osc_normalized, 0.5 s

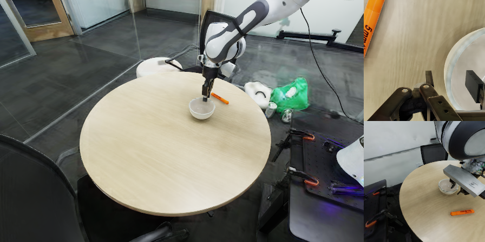R 608 -208 67, -1 20 -98, 0 98 20, 46. Camera 426 552 669, 27 -65 -71, -92 -38 -1

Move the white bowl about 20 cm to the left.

[0.000, 0.003, -0.030, 0.001, -0.004, 0.003, 0.31]
